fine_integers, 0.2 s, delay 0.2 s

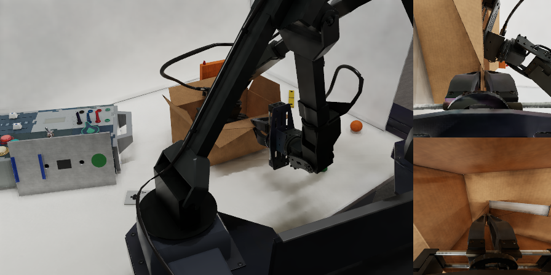R 317 94 29, 4 35 -93, 4 -94 -35, 0. L 241 16 125, 98 7 -16, 16 1 99, 2. Camera -395 415 586, 76 -33 -56, -39 -92 0
31719,9414,2925,-27808,-494,-696,0,24081,1557,12488,12922,13836,11841,238

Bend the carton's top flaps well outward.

33179,9121,8751,-27784,-279,-846,0,24078,1573,12473,12934,13825,11840,0
